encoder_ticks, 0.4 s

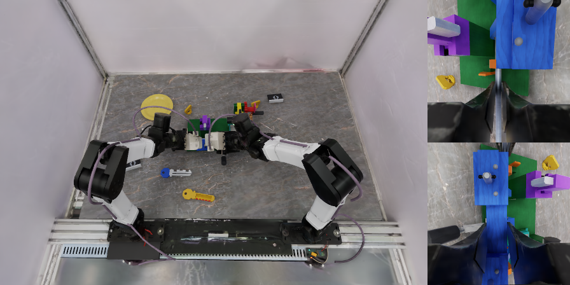R joints 39 99 54 4 -20 -55, 324 4 76, 32 72 -62, 88 2 48, 29. L joints -16 96 42 6 33 72, 357 135 41, 38 -68 -62, -87 -3 -50, 9. Camera -160 0 962, 48 4 -88, 2 -100 -3
2490,3178,2662,2091,1815,1423,29,1865,3142,2530,2112,2424,2864,9

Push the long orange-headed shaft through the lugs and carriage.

2492,3179,2663,2093,1813,1424,0,1863,3140,2529,2112,2423,2862,25
